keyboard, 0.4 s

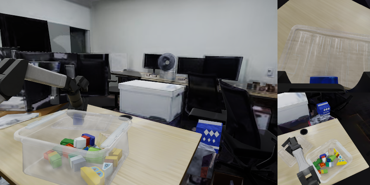R -321 364 850, -9 78 62, 99 2 12, 46. Camera 401, 1 23 97, 100 -3 0

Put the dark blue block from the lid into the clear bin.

> d10 r94 s43 k2 e14 j1 x46
